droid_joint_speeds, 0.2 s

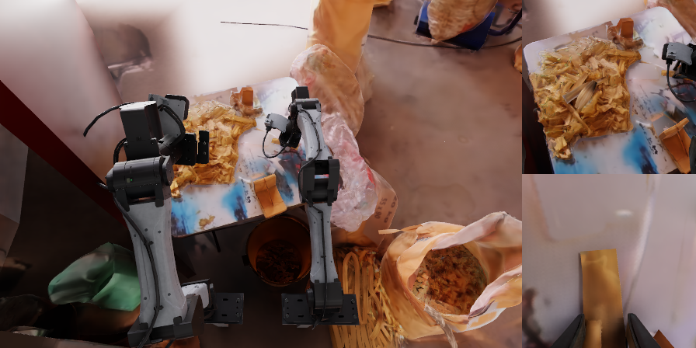R joints 4 159 152 -71 -16 -66, 559 -73 16, 17 29 -94, 94 -33 7, 25. L joints 10 73 104 -71 12 10, 307 178 399, 77 -7 -63, -10 -100 -1, 98. Camera -101 0 974, 48 1 -88, 1 -100 0

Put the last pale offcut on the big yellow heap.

[0.14, -0.37, -0.29, 0.05, 0.42, 0.12, 0.82, 0.00, 0.00, 0.00, 0.00, 0.00, 0.00, 0.00]
